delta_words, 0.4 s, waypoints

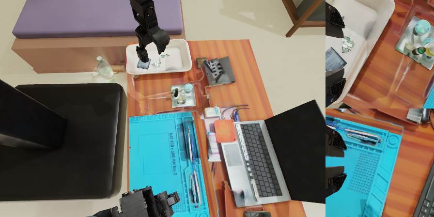R 14 590 -69, 25 97 1, -91 24 -34, 17. L -42 587 509, 11 99 1, -82 9 -56, 58. Camera 714, 0 92 39, 100 0 0

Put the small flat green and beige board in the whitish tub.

done
